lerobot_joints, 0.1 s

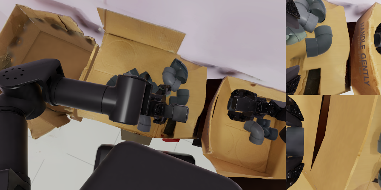R joints -25 -77 58 -110 -6 21 34, 370 -344 29, 24 25 -94, 97 -6 23, 58. L joints -64 29 -91 -125 49 71 9, 329 -57 97, 28 -41 -87, -95 3 -32, 76. Camera 161 28 864, 24 3 -97, 11 -99 0
{"right_j1.pos": -24.6, "right_j2.pos": -77.4, "right_j3.pos": 58.3, "right_j4.pos": -109.8, "right_j5.pos": -5.8, "right_j6.pos": 20.7, "right_j7.pos": 34.4, "right_grip.pos": 70, "left_j1.pos": -64.3, "left_j2.pos": 28.7, "left_j3.pos": -90.6, "left_j4.pos": -125.4, "left_j5.pos": 48.7, "left_j6.pos": 70.6, "left_j7.pos": 8.8, "left_grip.pos": 92}

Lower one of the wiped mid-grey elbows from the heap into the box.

{"right_j1.pos": -24.4, "right_j2.pos": -77.2, "right_j3.pos": 58.2, "right_j4.pos": -109.6, "right_j5.pos": -5.7, "right_j6.pos": 20.6, "right_j7.pos": 34.4, "right_grip.pos": 20, "left_j1.pos": -64.3, "left_j2.pos": 28.7, "left_j3.pos": -90.6, "left_j4.pos": -125.4, "left_j5.pos": 48.7, "left_j6.pos": 70.6, "left_j7.pos": 8.7, "left_grip.pos": 92}
